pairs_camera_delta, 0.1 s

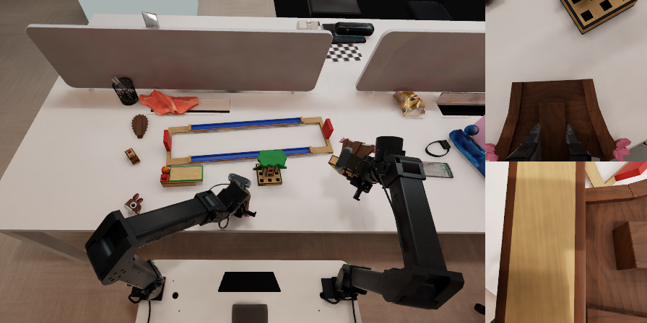R 377 42 834, 5 9 99, 51 -86 6, 31. L -25 144 903, 20 4 98, 92 35 -20, 22. Camera 915, 2 -53 -85

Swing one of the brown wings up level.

R: position x=-34 y=-1 z=+9 rotation rx=-2.4 ry=-10.9 rz=+1.3 grip=-31 | L: position x=+20 y=-19 z=-15 rotation rx=+9.7 ry=+3.1 rz=+3.6 grip=-22
